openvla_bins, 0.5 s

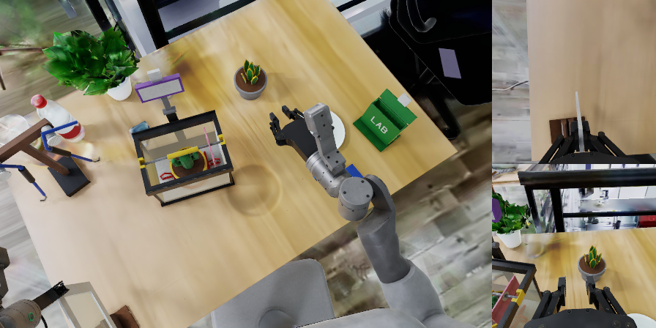R 75 -111 805, -50 -70 51, 86 -49 16, 26. L -399 273 771, -7 5 100, 80 -60 9, 5. Camera 1025, 0 -31 -95

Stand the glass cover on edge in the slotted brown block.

128 128 128 128 128 128 92 126 140 134 122 124 129 0
